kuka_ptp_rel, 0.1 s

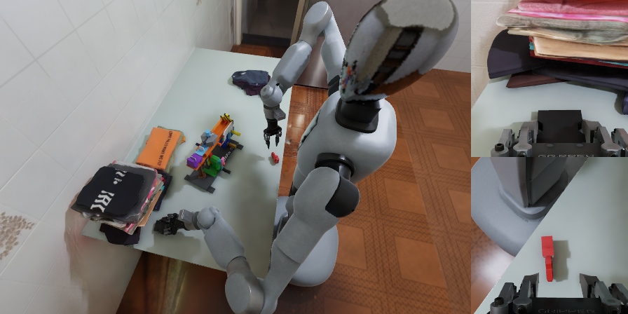R joints 51 35 -121 128 15 -7 -47, 217 -198 105, -20 19 -96, 72 69 -1, 44. L joints 44 -34 32 -90 -79 -8 -47, 588 382 12, 82 26 -51, 30 -95 0, 48. Camera 134 540 1041, 21 -53 -82, -93 -38 0

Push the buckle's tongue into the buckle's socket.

R: PTP_REL {A1 -0.34, A2 0.45, A3 -0.12, A4 0.02, A5 -0.70, A6 0.13, A7 0.13}
R: GRIP(44.4)
L: GRIP(4.4)
